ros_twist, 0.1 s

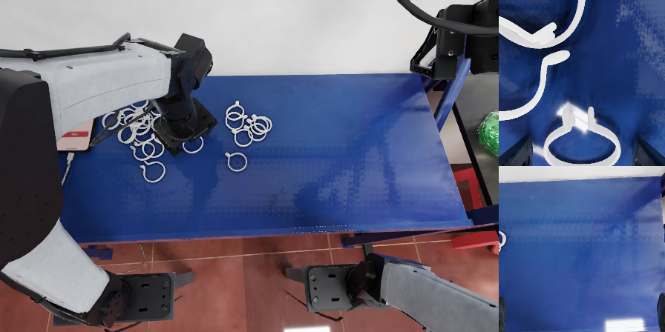R 271 -277 304, 45 0 -89, -2 -100 -1, 98. L 312 99 13, 0 -1 -100, 64 -77 0, 67. Camera 51 -1 556, 34 -5 -94, -4 -100 3

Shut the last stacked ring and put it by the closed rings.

right_twist: {linear: {x: 0.000, y: 0.000, z: 0.000}, angular: {x: 0.00, y: 0.00, z: 0.00}}
right_gripper: {position: 0.098}
left_twist: {linear: {x: -0.006, y: 0.006, z: -0.009}, angular: {x: -0.01, y: -0.04, z: 0.00}}
left_gripper: {position: 0.067}
